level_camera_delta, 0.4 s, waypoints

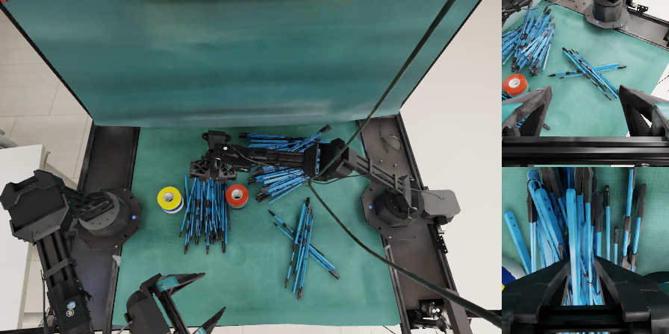R -136 938 399, -22 97 1, 97 22 2, 18. L -78 615 25, 74 43 51, 58 -1 -82, 70. Camera 980, 0 90 43, 100 0 0

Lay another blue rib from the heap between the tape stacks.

R496495507501499503482 L500500500500500500501
